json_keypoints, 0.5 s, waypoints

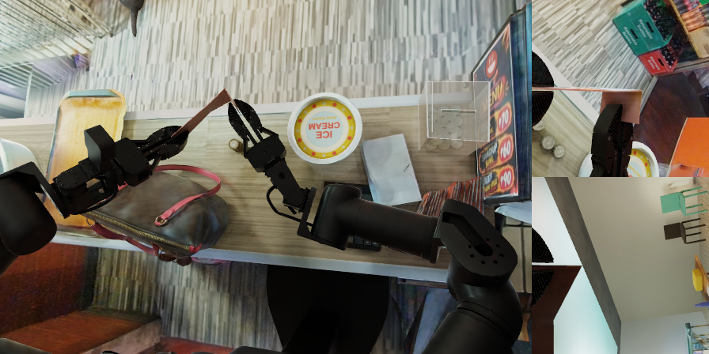R 549 82 193, 83 56 8, -56 81 18, 6. L 482 194 227, 58 -49 -65, -71 -70 -12, 3. Camera 306 -204 844, 12 30 -95, 3 -95 -30
{"right": {"points": [450.3, 15.2, 183.0, 556.7, 71.7, 190.4, 542.2, 92.5, 194.9]}, "left": {"points": [411.8, 252.5, 304.6, 473.6, 186.0, 225.3, 490.1, 202.2, 228.0]}}

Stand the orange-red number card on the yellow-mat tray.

{"right": {"points": [432.0, 1.8, 181.3, 544.1, 50.4, 186.8, 518.0, 87.6, 195.0]}, "left": {"points": [411.8, 252.5, 305.1, 474.3, 187.2, 225.4, 488.5, 201.0, 227.8]}}
